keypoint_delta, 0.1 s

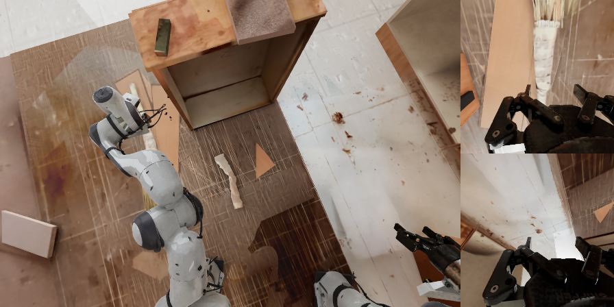R 586 697 -116, 6 88 47, -99 1 10, 87. L -458 980 313, -9 100 -3, -94 -9 -33, 88. Camera 1095, 0 98 18, 100 0 0

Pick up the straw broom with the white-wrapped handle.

L500529499499499497498501499
